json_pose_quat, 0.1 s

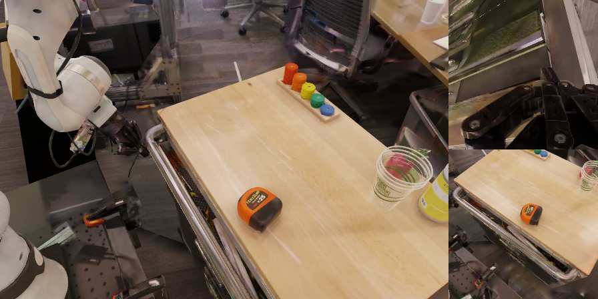R 317 307 -112, 44 -31 -84, 53 85 -3, 0. Camera 234 -357 595, 31 59 -74, 89 -46 0
{"arm": {"position": [0.317, 0.307, -0.112], "rotation": [0.264, 0.260, 0.924, -0.093], "gripper": 0.000}}

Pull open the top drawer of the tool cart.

{"arm": {"position": [0.346, 0.316, -0.114], "rotation": [0.285, 0.255, 0.919, -0.095]}}
